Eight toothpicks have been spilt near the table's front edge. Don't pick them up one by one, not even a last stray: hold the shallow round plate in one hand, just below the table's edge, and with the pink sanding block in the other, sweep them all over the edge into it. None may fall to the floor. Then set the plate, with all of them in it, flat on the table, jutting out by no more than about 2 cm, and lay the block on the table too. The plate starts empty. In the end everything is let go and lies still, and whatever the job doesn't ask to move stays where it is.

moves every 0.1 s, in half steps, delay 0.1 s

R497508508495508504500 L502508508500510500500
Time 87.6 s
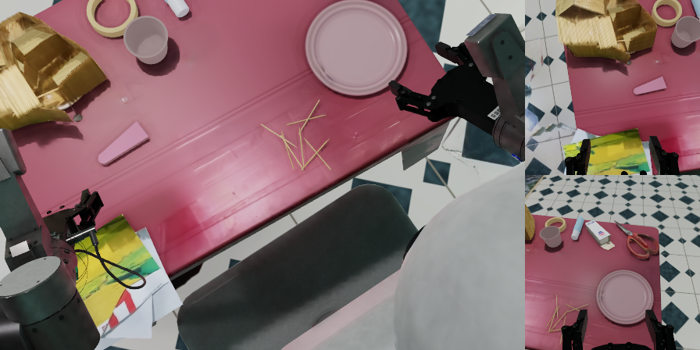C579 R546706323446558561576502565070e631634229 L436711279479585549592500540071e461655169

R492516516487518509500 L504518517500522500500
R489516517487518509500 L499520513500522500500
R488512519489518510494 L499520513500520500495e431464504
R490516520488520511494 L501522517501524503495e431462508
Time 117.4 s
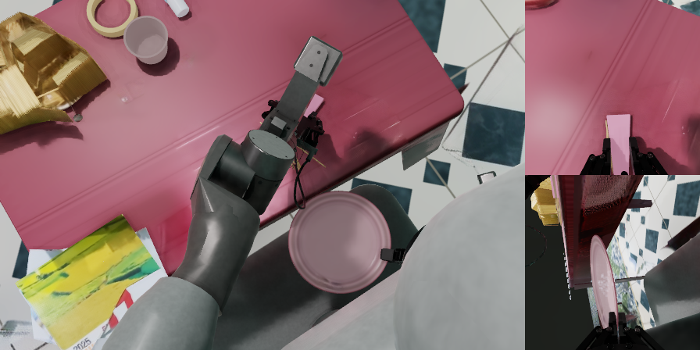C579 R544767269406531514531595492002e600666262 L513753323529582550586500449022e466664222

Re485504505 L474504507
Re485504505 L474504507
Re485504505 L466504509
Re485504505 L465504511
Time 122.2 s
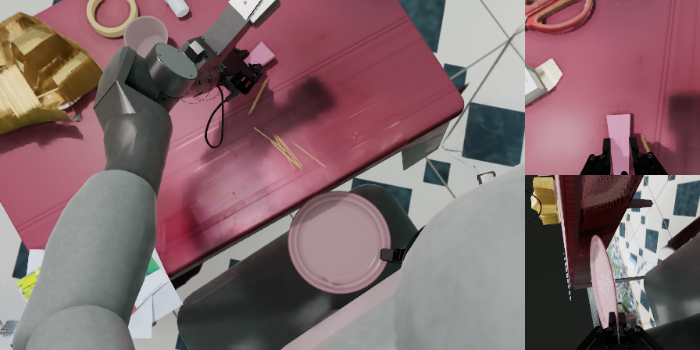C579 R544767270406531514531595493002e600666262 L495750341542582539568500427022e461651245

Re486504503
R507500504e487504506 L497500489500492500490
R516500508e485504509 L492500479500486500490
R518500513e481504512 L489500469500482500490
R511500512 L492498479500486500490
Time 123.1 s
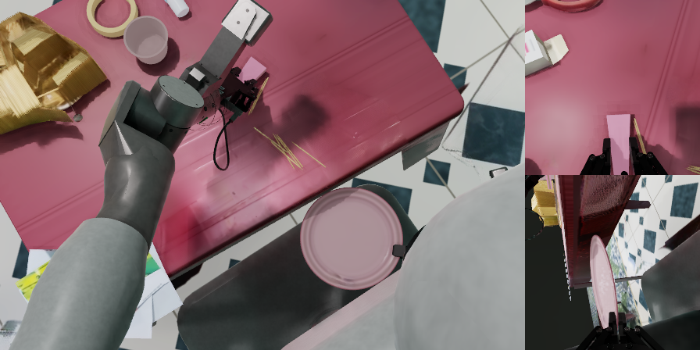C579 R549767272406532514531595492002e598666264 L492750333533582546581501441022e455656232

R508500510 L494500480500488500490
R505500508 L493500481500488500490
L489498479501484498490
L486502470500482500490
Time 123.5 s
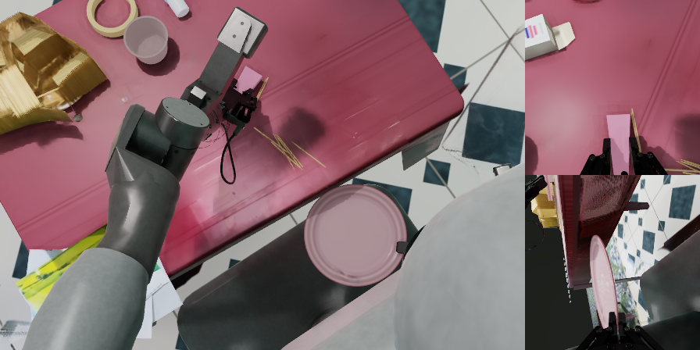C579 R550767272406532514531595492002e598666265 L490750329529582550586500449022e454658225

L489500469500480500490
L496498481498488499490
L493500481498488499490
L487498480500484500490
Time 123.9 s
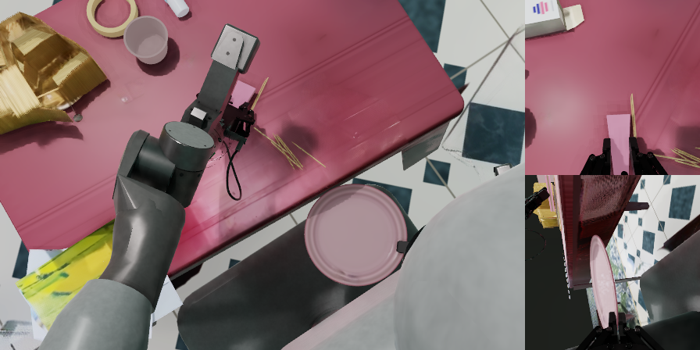C579 R550767273406532514531595492002e598666265 L488749324523582552592500460022e455661217

L489502469500482500490
L489500469500480500490
L492500479500488500490
L492502479500488500490
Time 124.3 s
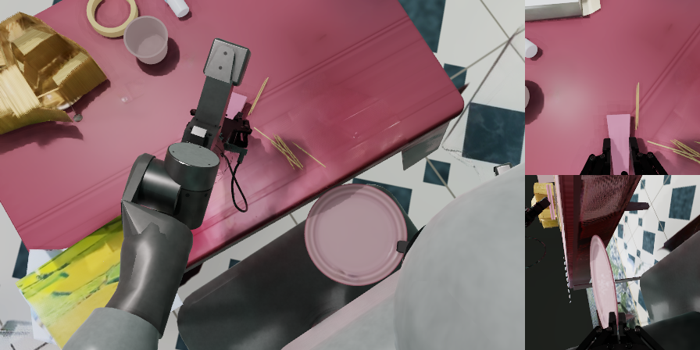C579 R550767273406532514531595492002e598666265 L487750319518582554595500469022e456662211

L486504477500484500490
L489508469498482499490
L491506477500486500490
L496514488500494500490
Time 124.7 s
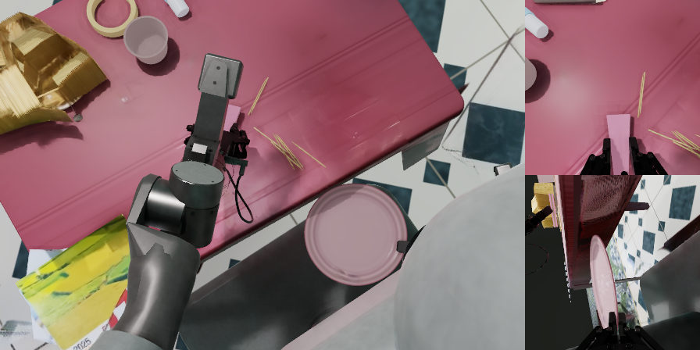C579 R550767273406532514531595492002e598666265 L485750315512582556598500479022e458664207

L497522498
L508518495
L523506493
L526504488
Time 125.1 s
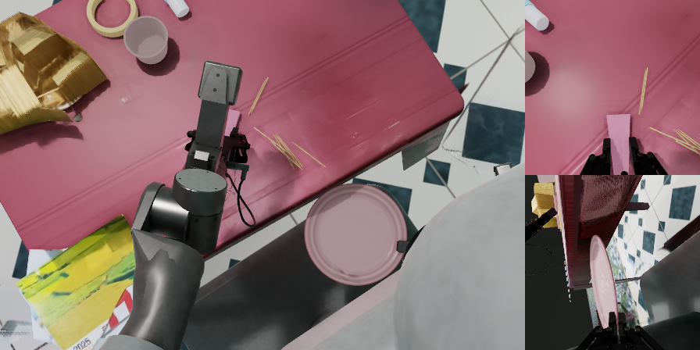C579 R550767273406532514531595492002e598666265 L486753315511582557598501480022e460664206

L532504487
L530504486
L533504485
L532504487
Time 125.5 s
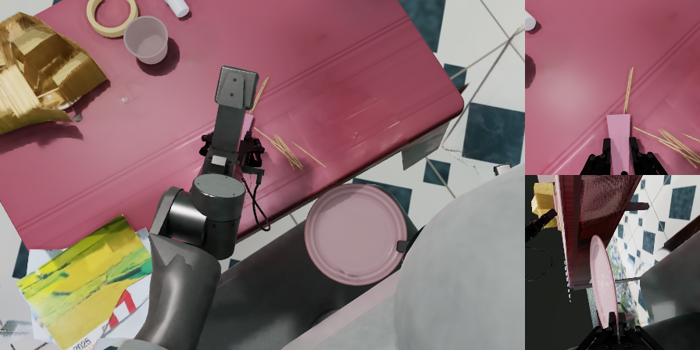C579 R550767273406532514531595492002e598666265 L491753313511582557598501480022e462665205

L523504491
L523504491
L525504487
L533504485
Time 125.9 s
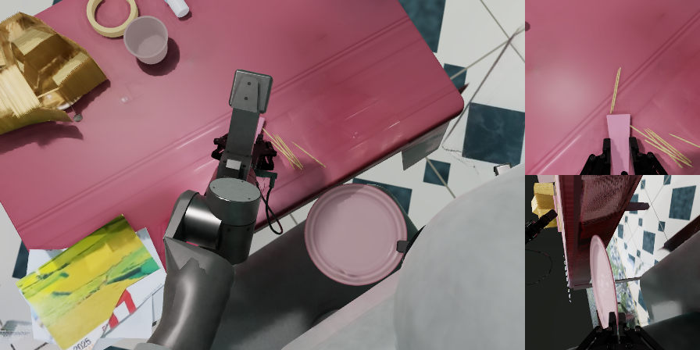C579 R550767273406532514531595492002e598666265 L496753312511582557598501480022e465666204

L533504485
L521504489
L521504489
L525504487
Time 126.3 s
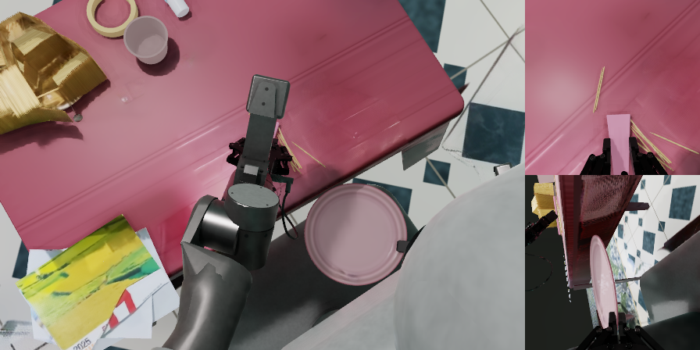C579 R550767273406532514531595492002e598666265 L500753311511582557598501480022e467666204

L535504486
L535504486
L521504489
L521504489
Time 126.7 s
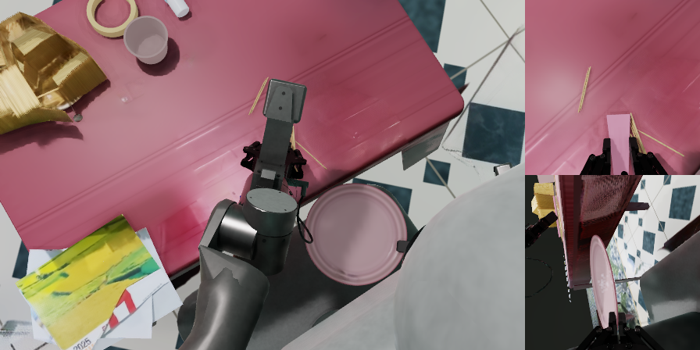C579 R550767273406532514531595492002e598666265 L506753309511582557598500480022e470667203

L525504487
L533504485
L526504488
L514504490
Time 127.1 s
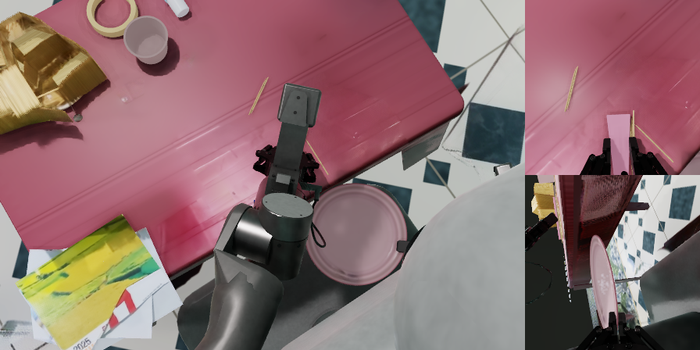C579 R550767273406532514531595492002e598666265 L510753308511582557598500480022e472668202

L504504493
L495494497
L489482498
L483474504
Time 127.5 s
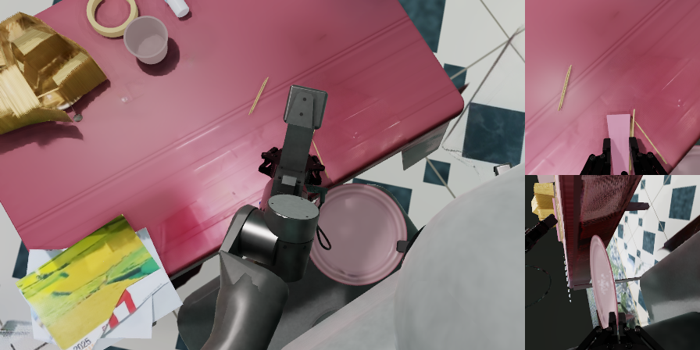C579 R550767273406532514531595492002e598666265 L511751307512582556598500479022e472667202

L486482503
L485492512500504500490
L481496519500508500490
L474496526501512503490
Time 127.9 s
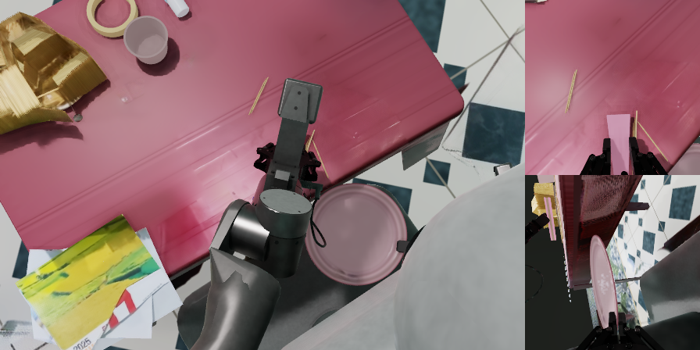C579 R550767273406532514531595492002e598666265 L509748309514582556597499476022e469667203

L475498525499512502490
L479498518499508502490
L479498518501508503490
L481502519499512502490
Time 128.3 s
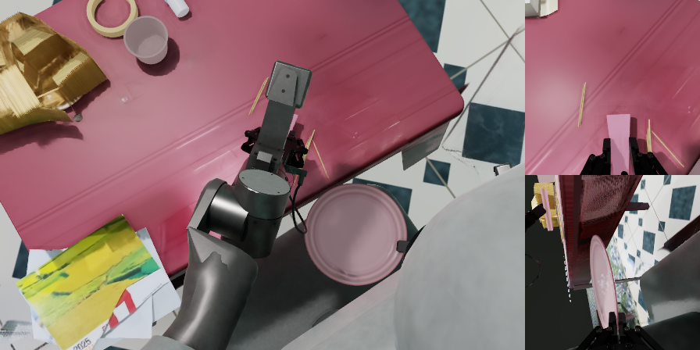C579 R550767273406532514531595492002e598666265 L506748313518582554595499469022e464665208

L477502526501514503490
L476500527501514503490
L477502521499512502490
L476500523502510501490
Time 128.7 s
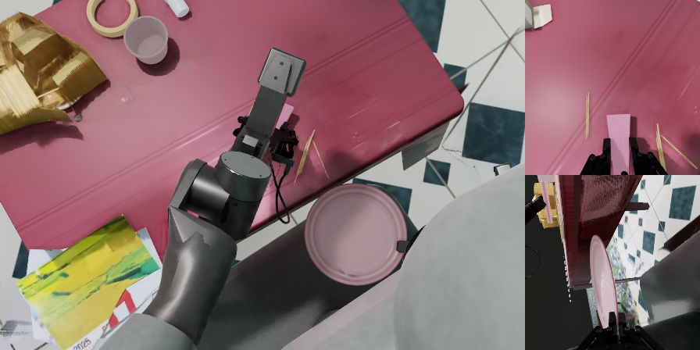C579 R550767273406532514531595492002e598666265 L503748318524582552591499459022e459663214

L478502524502512501490
L475502525499514502490
L474500526501514503490
L480500525501510503490
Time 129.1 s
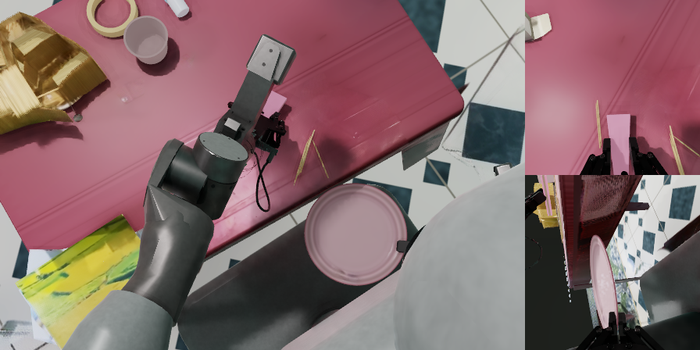C579 R550767273406532514531595492002e598666265 L499748323529582550587500450022e456661219

L482502522499510502490
L484500525500512500490
L479498529502514501490
L478498527501512503490
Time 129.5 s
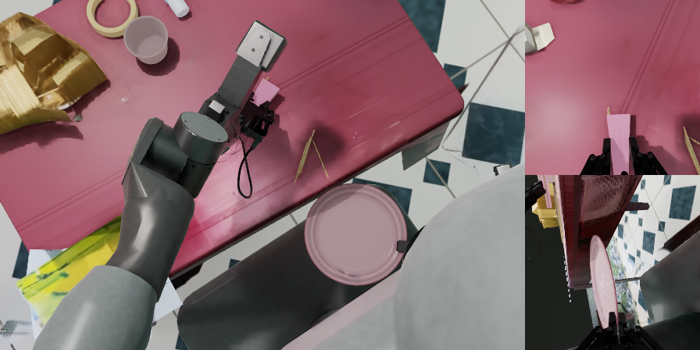C579 R550767273406532514531595492002e598666265 L497748326533582547582499443022e454658224

L481500523501510503490
L486500522502510501490
L486500519500510500490
L486500519499508502490
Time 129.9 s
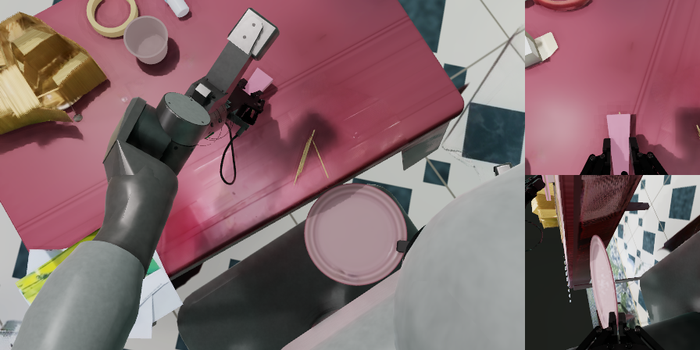C579 R550767273406532514531595492002e598666265 L494748330537582544578499437022e453656230

L486500519501508503490
L489498517502508501490
L489500514
L490500512500504500490
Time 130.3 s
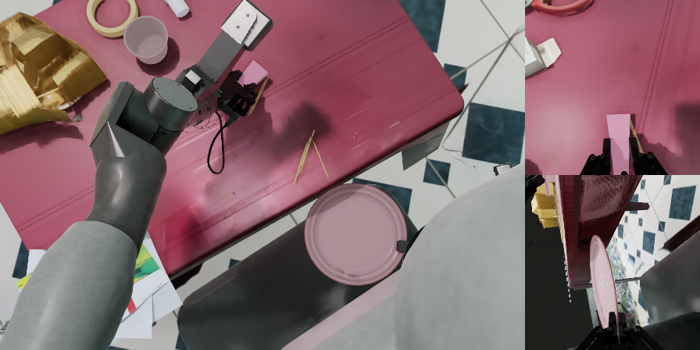C579 R550767273406532514531595492002e598666265 L492748333538582543575500433022e453654234

L494500510500506500490
L491498511
L495498508500502500490
L495502508500504500490
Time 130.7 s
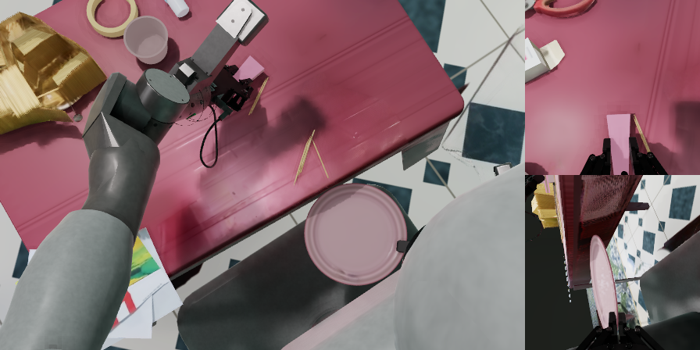C579 R550767273406532514531595492002e598666265 L491748335540582541572500431022e454653237

L495504508
L492504509499504502490
L495504508
L494502510502504501490
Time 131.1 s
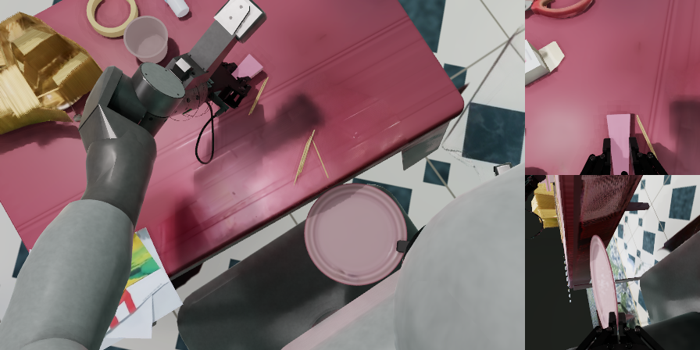C579 R550767273406532514531595492002e598666265 L490749336540582540571500429022e455652239

L495504508
L492504509500504500490
L492504509
L493502507499504502490
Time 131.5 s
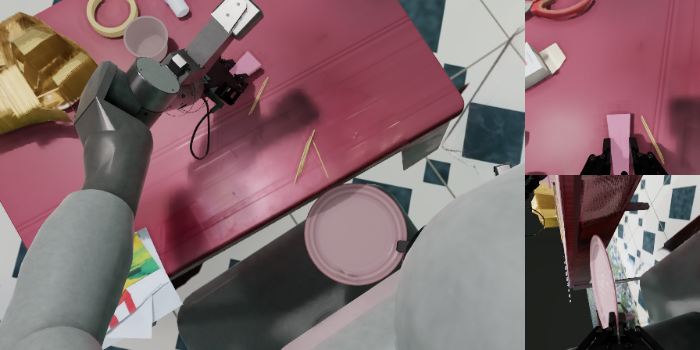C579 R550767273406532514531595492002e598666265 L489750338542582539568500427022e456651242

L498502503
L500498504
hold
hold
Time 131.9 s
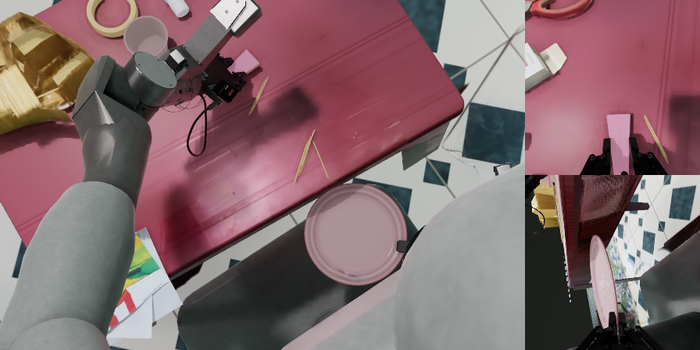C579 R550767273406532514531595492002e598666265 L489750338542582538567500426022e458650244

hold
R505500503 L499506502
R512500507500500500500 L499512502
R510502506 L500514500
R504502500 L502516501
L510510492
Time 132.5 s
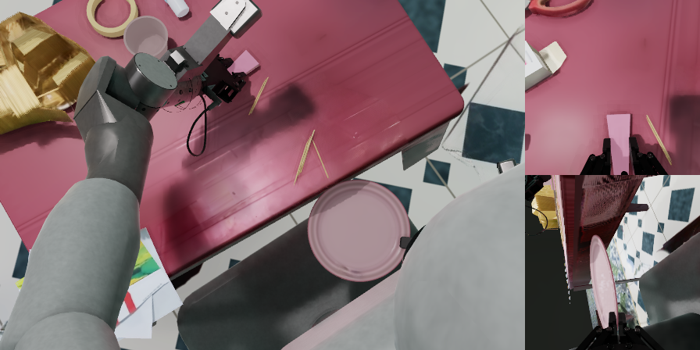C579 R551767274406532514531595493002e599666265 L489752338542582539567500426022e458651244

L516504482500502500490
L517504473500504500490
L517506473500504500490
L517506473500506500490
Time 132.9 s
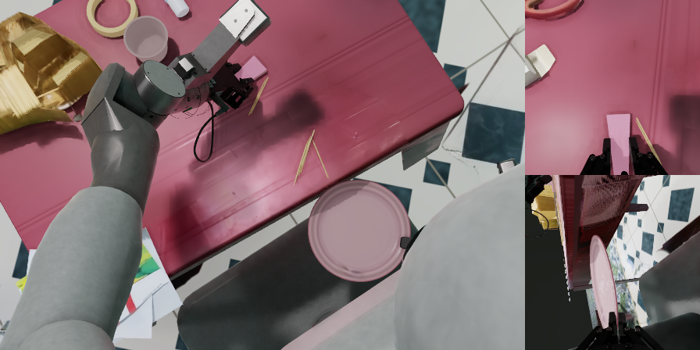C579 R551767274406532514532595492002e599666265 L493752335543582538566500425022e458652242

L520504472
L510504480
L512504481498504499490
L514504478499504502490
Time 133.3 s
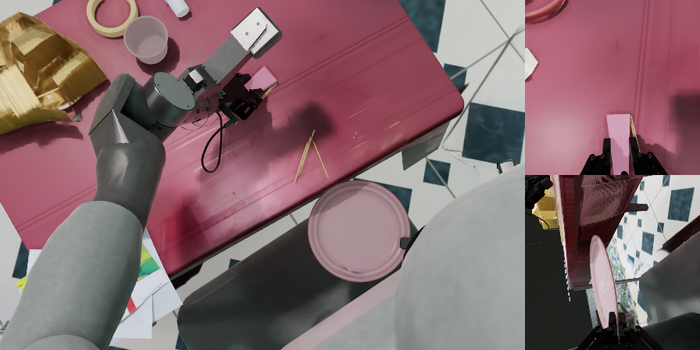C579 R551767274406532514532595492002e599666265 L496752331544582537563500423022e456653238

L517504473499506502490
L520504472
L517504473500504500490
L520504472500506500490
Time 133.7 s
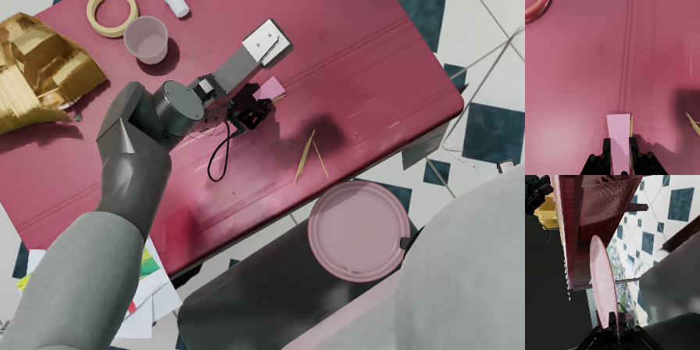C579 R551767274406532514532595492002e599666265 L500752327546582535560501420022e454654236

L517506473
L517504473498504499490
L518504471498504499490
L517504473499504502490
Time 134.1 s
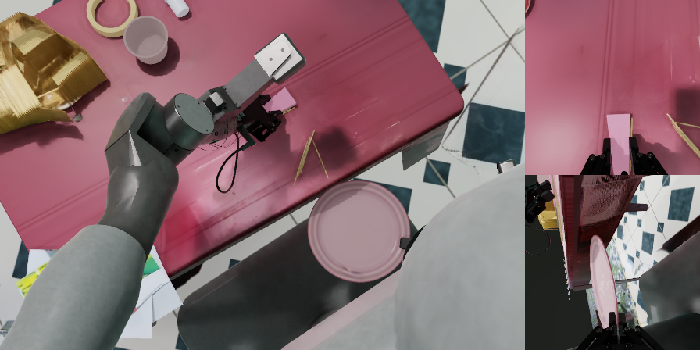C579 R551767274406532514532595492002e599666265 L504752323547582533558500419022e453654233

L519504474
L519504474
L518504471
L518504471
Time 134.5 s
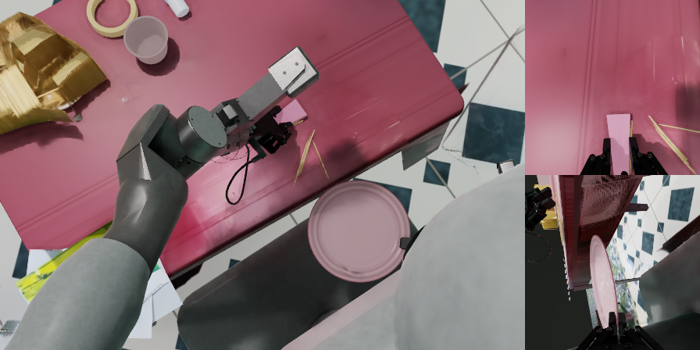C579 R551767274406532514532595492002e599666265 L508752318547582533557501418022e452656230

L517504473
L517504473
L517504473
L520504472
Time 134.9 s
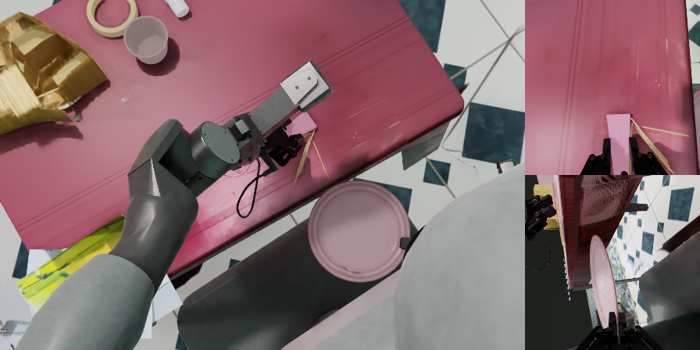C579 R551767274406532514532595492002e599666265 L511753314547582533557501418022e452657227

L520504472
L518504471
L517504473
L517504473
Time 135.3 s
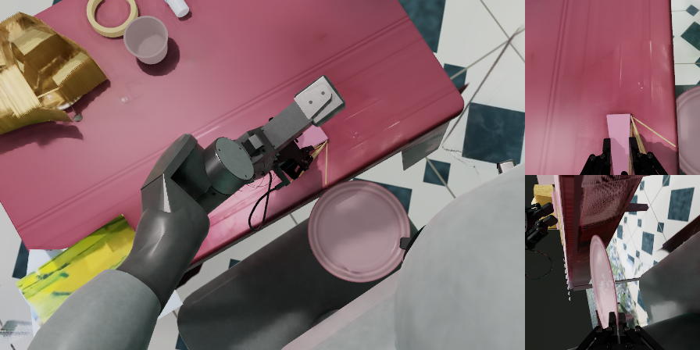C579 R551767274406532514532595492002e599666265 L515753309547582533557501418022e452658224

L518504471
L518504471
L517504473
L517504473
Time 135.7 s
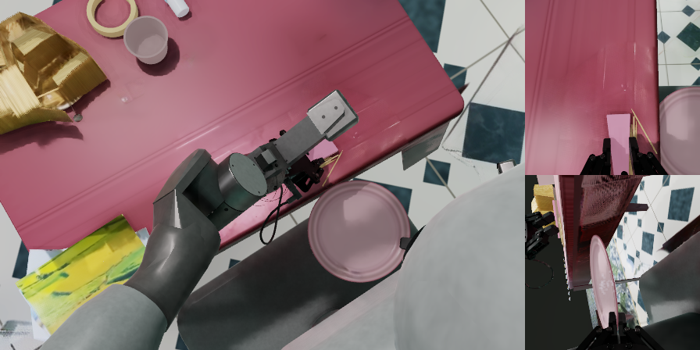C579 R551767274406532514532595492002e599666265 L520753304547582533557501418022e452659220

L517504473
L518504471
L518504471
L518504471
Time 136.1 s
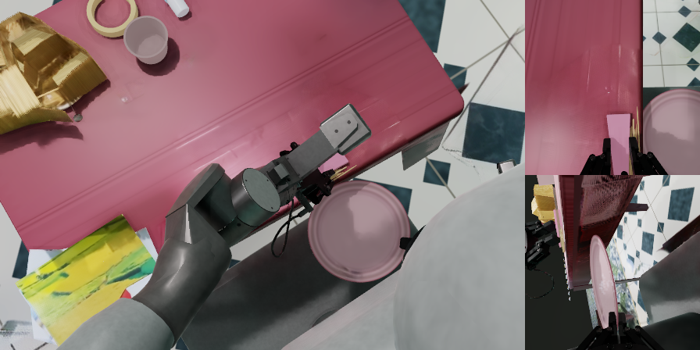C579 R551767274406532514532595492002e599666265 L523753300547582533557501418022e452659218

L518504471
L518504471
L518504471
L518504471
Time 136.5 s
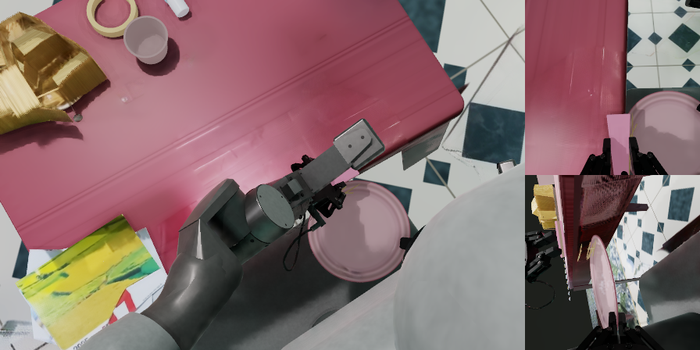C579 R551767274406532514532595492002e599666265 L527753296547582533557501418022e453660215

L517504473
L517502473
L517502473
L519502474
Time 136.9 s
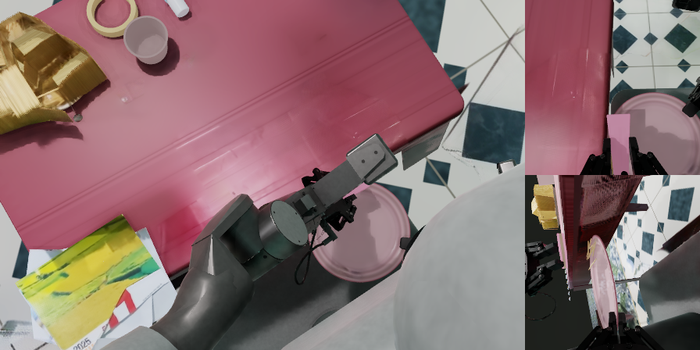C579 R551767274406532514532595492002e599666265 L531753290547582533557500418022e454661212

L520502475
L518502476
L506490480
L495480485
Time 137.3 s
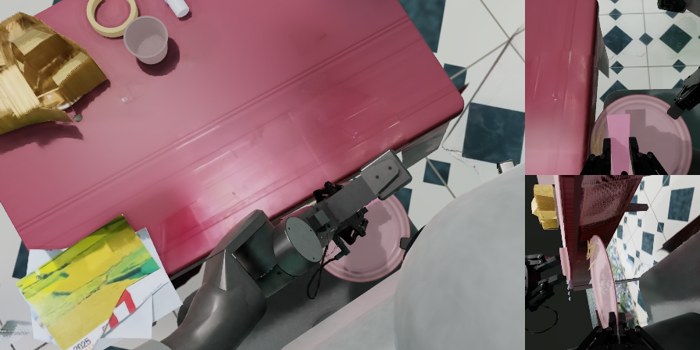C579 R551767274406532514532595492002e599666265 L534752286547582532557500418022e454661209

L490474489
L489474491
L491476492
L482484498
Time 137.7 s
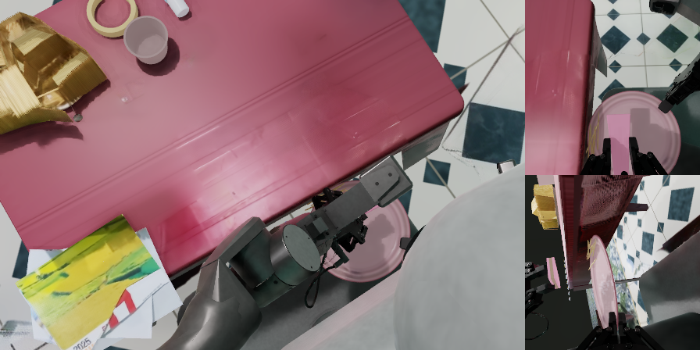C579 R551767274406532514532595492002e599666265 L532747284547582532557500418022e451660207

L473490505
L467494508
L467494508
L477496507
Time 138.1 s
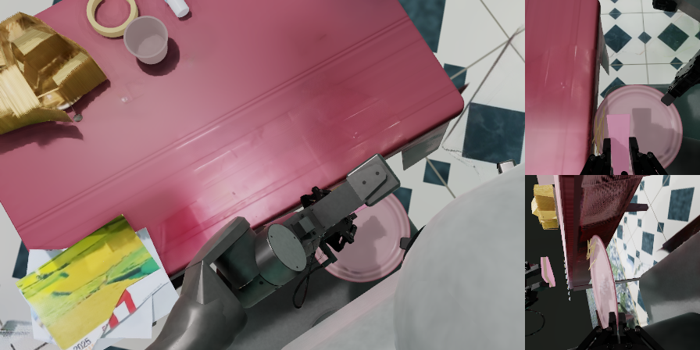C579 R551767274406532514532595492002e599666265 L527746285547582533557500418022e448658206

L477496507
L475494506
L467494508
L467492508
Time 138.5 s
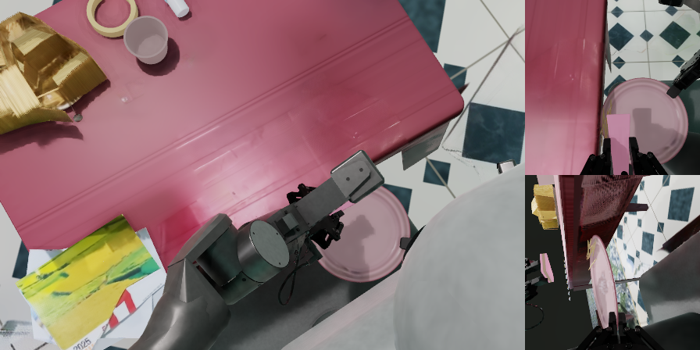C579 R551767274406532514532595492002e599666265 L523745286547582532557500418022e445657206

L477494507
L477496507
L475494506
L467494508
